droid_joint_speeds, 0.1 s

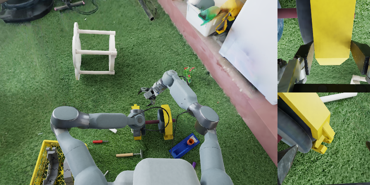R joints 5 83 -50 32 12 32 -70, 571 66 262, -19 59 -78, 72 63 30, 100. L joints -21 -54 85 -110 36 4 65, 432 98 263, 31 2 -95, -9 100 -1, 50. Camera 63 58 1472, 43 2 -90, 3 -100 -1

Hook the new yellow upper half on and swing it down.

[0.00, 0.00, 0.00, 0.00, 0.00, 0.00, 0.00, 0.00, 0.02, -0.13, -0.12, 0.66, -0.55, -0.81, -0.20, 0.91]
